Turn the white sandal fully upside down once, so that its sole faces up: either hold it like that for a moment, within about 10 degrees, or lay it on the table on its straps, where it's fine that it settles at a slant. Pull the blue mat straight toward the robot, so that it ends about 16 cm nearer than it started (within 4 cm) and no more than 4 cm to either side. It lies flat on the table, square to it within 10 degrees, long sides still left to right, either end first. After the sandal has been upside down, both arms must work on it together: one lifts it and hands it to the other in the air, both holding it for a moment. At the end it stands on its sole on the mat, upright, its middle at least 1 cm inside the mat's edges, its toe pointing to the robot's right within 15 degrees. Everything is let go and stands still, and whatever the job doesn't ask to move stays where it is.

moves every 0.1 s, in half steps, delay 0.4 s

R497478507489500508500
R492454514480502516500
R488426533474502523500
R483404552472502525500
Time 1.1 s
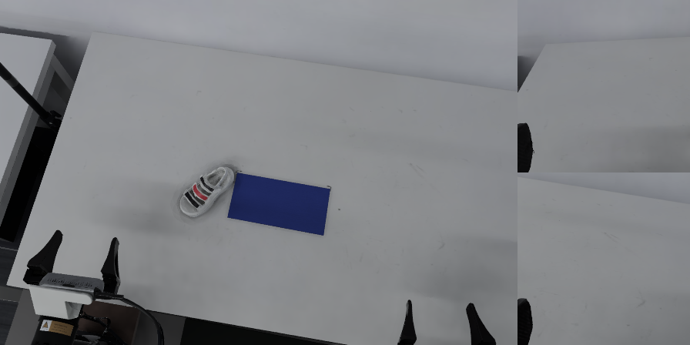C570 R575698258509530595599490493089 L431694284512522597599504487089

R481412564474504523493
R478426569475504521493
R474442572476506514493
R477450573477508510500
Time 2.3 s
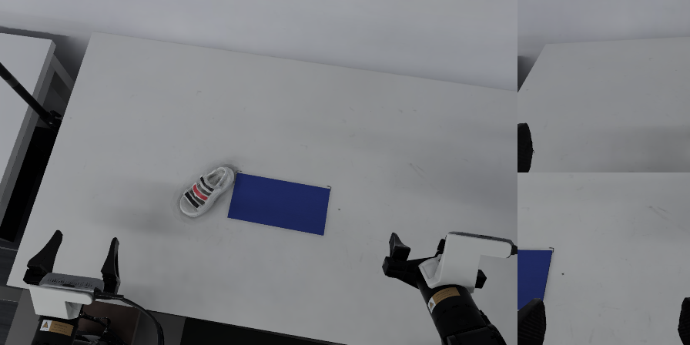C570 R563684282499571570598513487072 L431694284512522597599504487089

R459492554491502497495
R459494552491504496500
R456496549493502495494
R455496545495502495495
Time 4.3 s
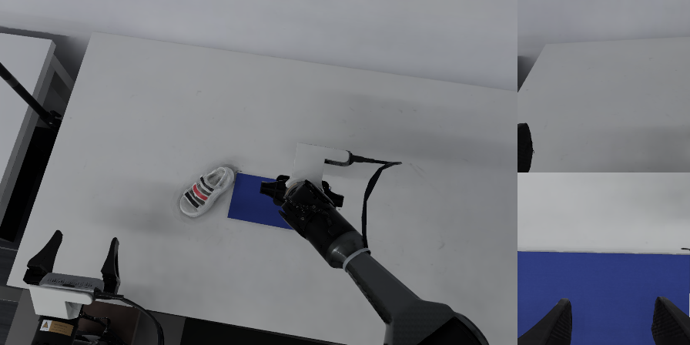C570 R520713312503591541598505482044 L431694284512522597599504487089

R503446508509502494500
R505444507509502494500
R507442507509502494500
R512438508509502494500
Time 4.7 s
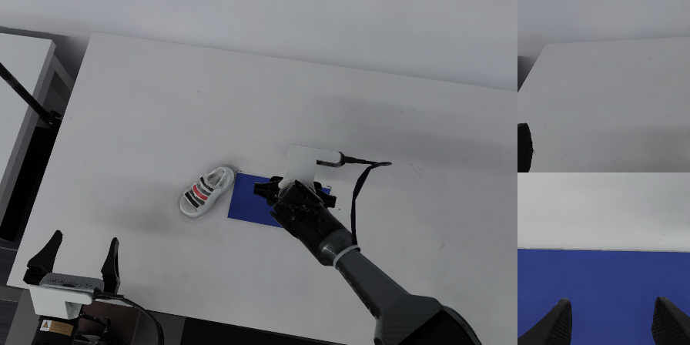C570 R518716312503592540598505482044 L431694284512522597599504487089

R516436507509502494500
R518434507509502494500
R519434505511502494500
R519434505511502496500
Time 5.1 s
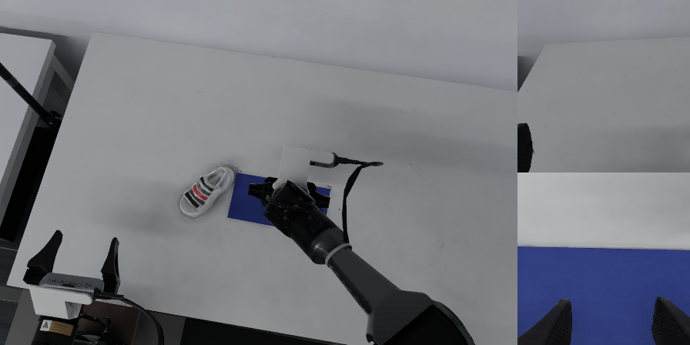C570 R515718313504592539598504482044 L431694284512522597599504487089

R519434505511502496500
R517440505509502496500
R511454504506502499500
R506474501
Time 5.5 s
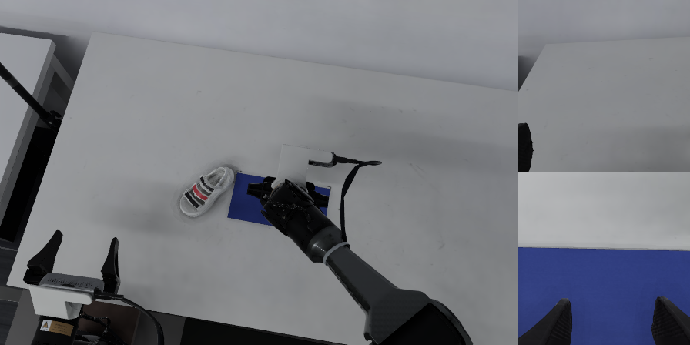C570 R515718313504592539598503482044 L431694284512522597599504487089

R504490499
hold
hold
hold
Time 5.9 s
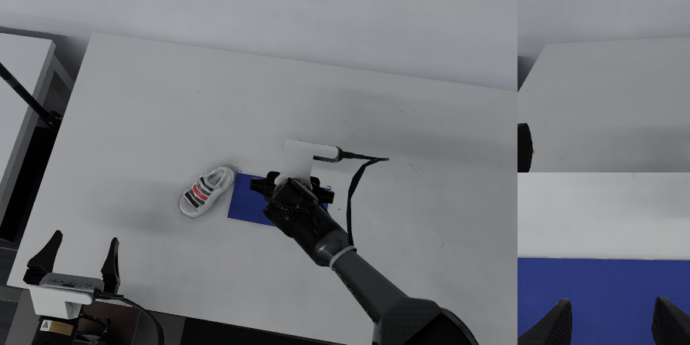C570 R517711314506590543598502481044 L431694284512522597599504487089

R497520517
R494538534
R490556548
R486568555
R484568556
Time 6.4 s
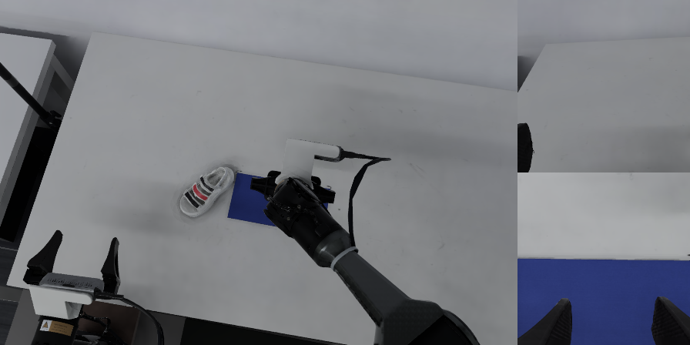C570 R517710314506590543598503481044 L431694284512522597599504487089

R483560552
R487544541
R491538528
R491534520
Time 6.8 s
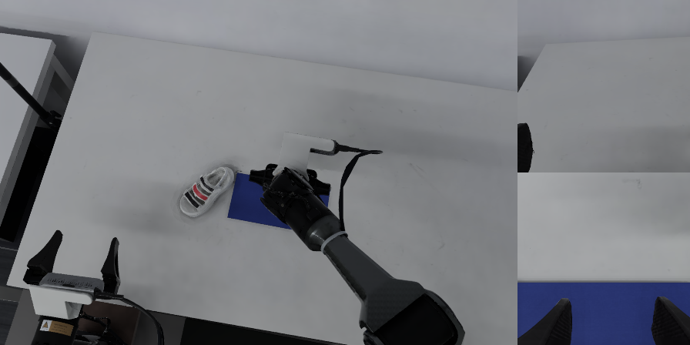C570 R516718320507591542598502480044 L431694284512522597599504487089

R492532514
R492526512
R494518509
R495516507
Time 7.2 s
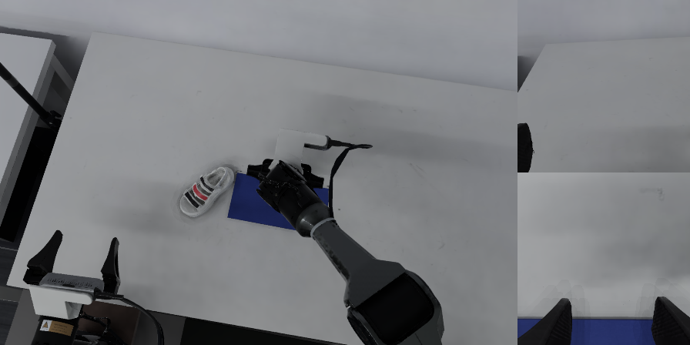C570 R515727325508591541598501480044 L431694284512522597599504487089

R497516505
R496516503
R498520500
R498522500
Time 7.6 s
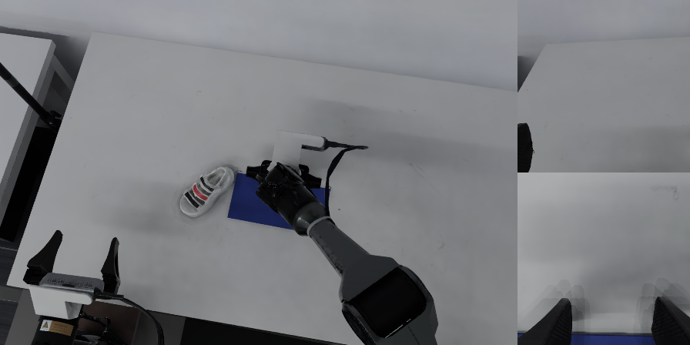C570 R515731326507590542598501481044 L431694284512522597599504487089

R500522498
R501520496
R501520496
R501522494
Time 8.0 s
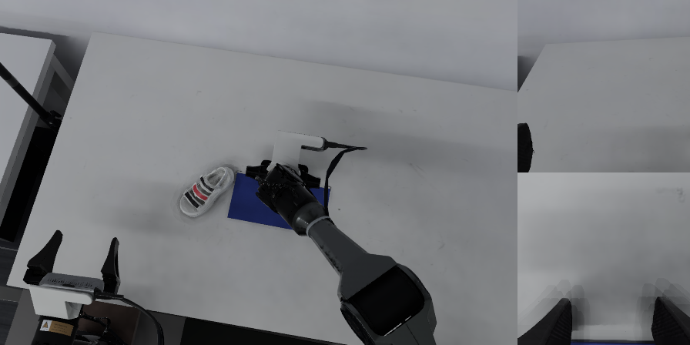C570 R515732327507590543598502481044 L431694284512522597599504487089

R501520494
R501520494
R503520493
R503520493
R503518493
R503518493
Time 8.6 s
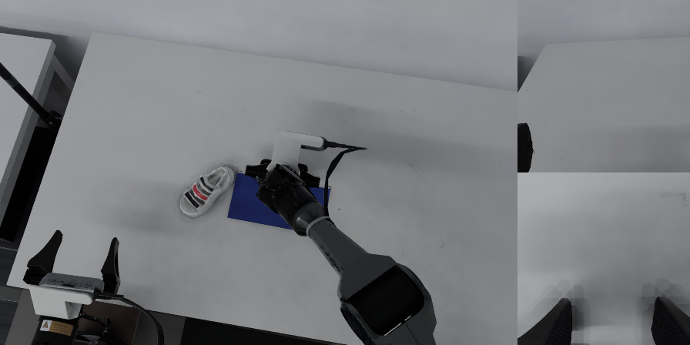C570 R514732328506589544598503481044 L431694284512522597599504487089

R503518493
R503518493
R503518493
R503518493
R503518493
R503518493
R501506482 L502492512499500508500
R498494468 L505486526501502518500
R494496446 L515480540500508524500
R490498431 L525474546503512526500
R483498420 L530474552503514526500
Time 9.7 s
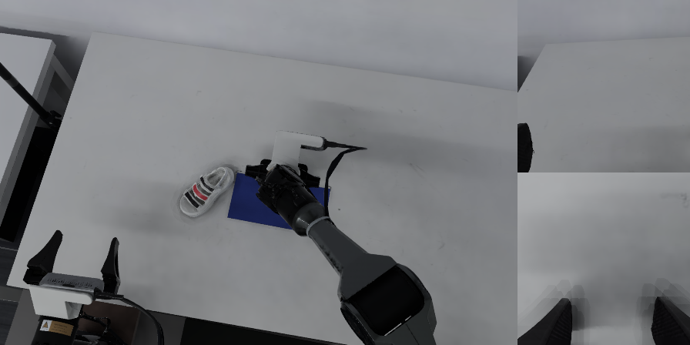C570 R514732328506589545598503482044 L431694284512522597599504487089

R480500412 L534470555504518524500
R480498410 L541470556505520517500
R482500410 L544472553506522513500
R482498410 L547480546503524508500
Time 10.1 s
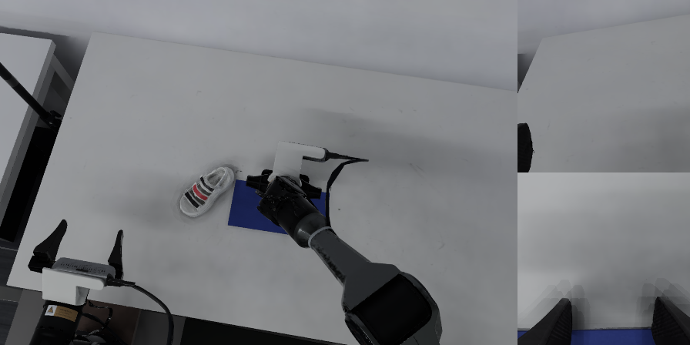C570 R514732321506590544598503480043 L432696289512529595597516482089

R482498412 L550486542500526502500
R484498413 L551494535497528496500
R485498415 L552498531495528493500
R489498427 L553502525492528489500
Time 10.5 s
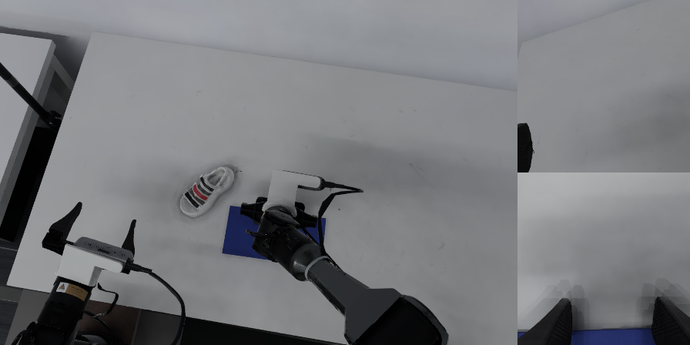C570 R512732306506590543598503481043 L437698296518535592592526472089

R491498437 L549504524492526487500
R497490462 L544506520489522486500
R501480482 L542506517489520484500
R506452491 L537506514489518484500
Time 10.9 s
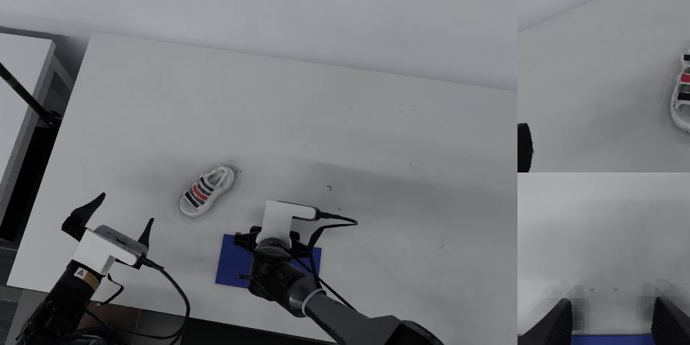C570 R509732292505590544598503482043 L444703299532542585586526455089

R510430488 L534508510489518482500
R516426475 L530502511491514483500
R516436467 L523496512493510485500
R520452464 L517490515496506489500
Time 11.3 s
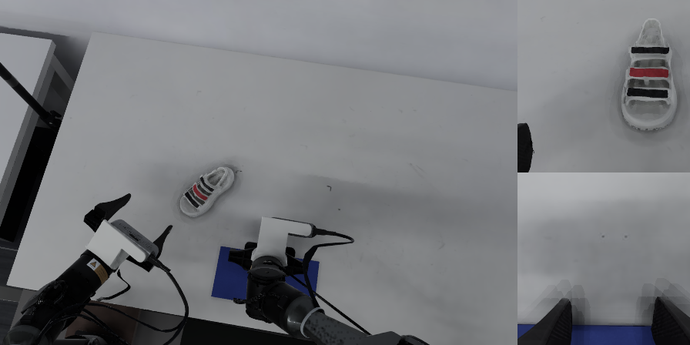C570 R506730286503590544598505483043 L452709298547549573579514440089

R519470468497502494500 L509486519498504490500
R519480470497502494500 L502482522503498493500
R518484474497500494500 L498480523505496495500
R518486476497500492500 L496478525508494497500
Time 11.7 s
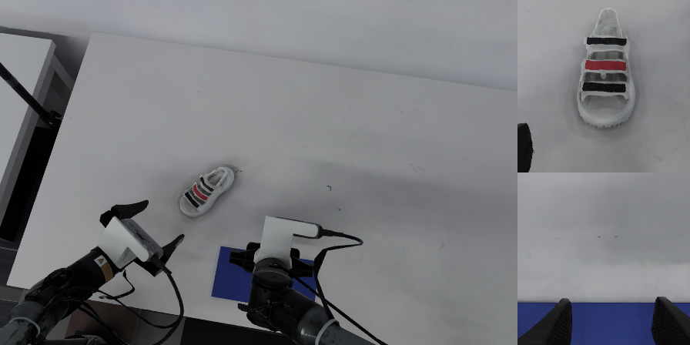C570 R508720284503589545598506482043 L458714296558552562573502431089

R516488479497502492500 L494478525508494497500
R515490479497502492500 L494478525508494497500
R515492479497502492500 L494478525508494497500
R515492479499502492500 L496482521506494499500
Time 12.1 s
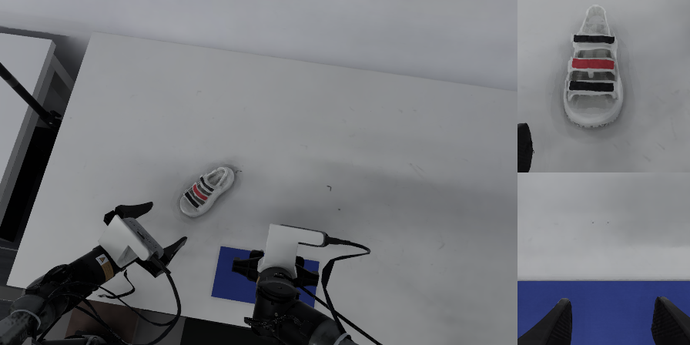C570 R509715280502589545598507482043 L459714295561553559571498429089

R515494483499502492500 L497486515504496499500
R512496488497502494500 L496492509
R511500492497502494500 L497496505
R511502494497502494500
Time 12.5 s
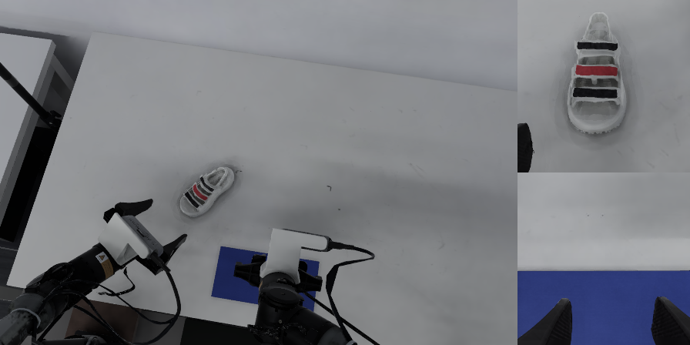C570 R510713277502589545598506482043 L459713297561551560571499430089

R511502494499502492500
R509502496499502492500
R508502497499502494500
R504502497
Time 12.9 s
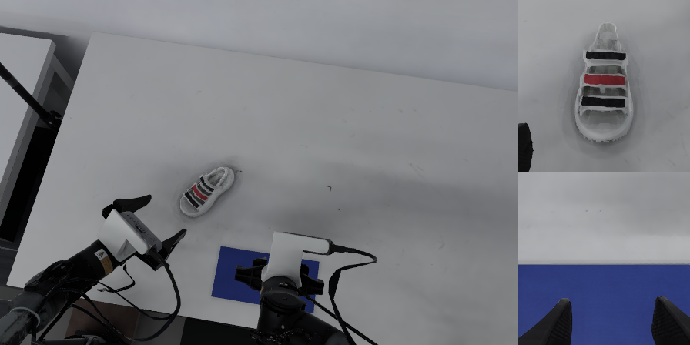C570 R510712276502589545598506483043 L458712298560550562572499431089

hold
hold
hold
hold
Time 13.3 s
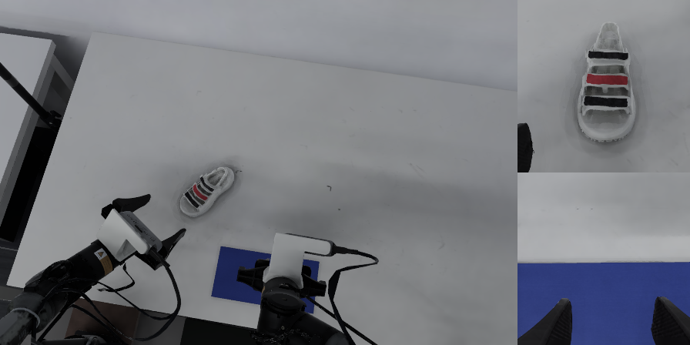C570 R512712275505590544598504482043 L458712298560550562572500431089

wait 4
L510514510
L520528521
L530542529
L535544536
L539540538506504497500
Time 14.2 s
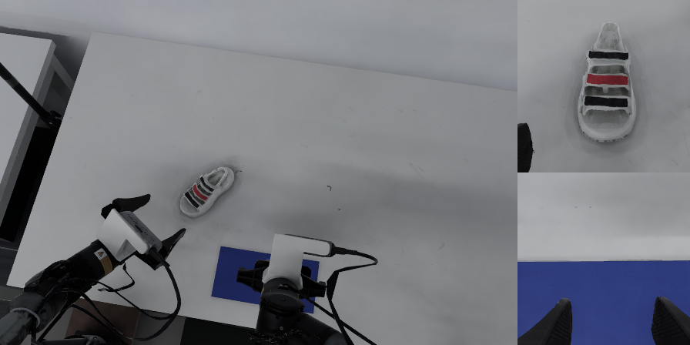C570 R512713275505590544598503482043 L458712299560551562572499431089

L541536537506504497500
L533520525508504497500
L530512521508506497500
L532508519508506497500
